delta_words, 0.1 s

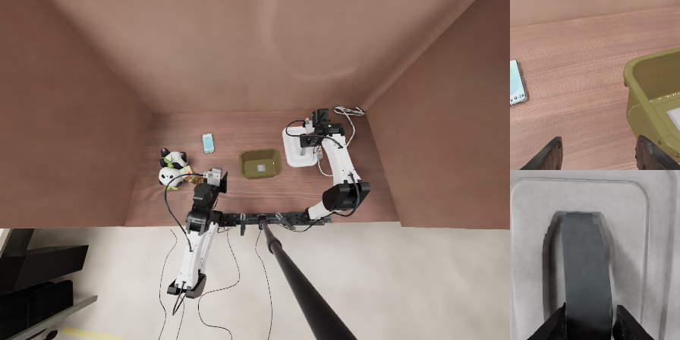R 269 695 374, -4 95 31, 99 1 11, 25. L -160 676 198, 20 44 88, 97 1 -23, 45. Camera 891, 0 95 30, 100 0 0

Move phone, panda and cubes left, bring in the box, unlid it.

R right 10 down 72 away 1 tipnear 3 cw 3 tipright 1 close 22 L right 0 close 1
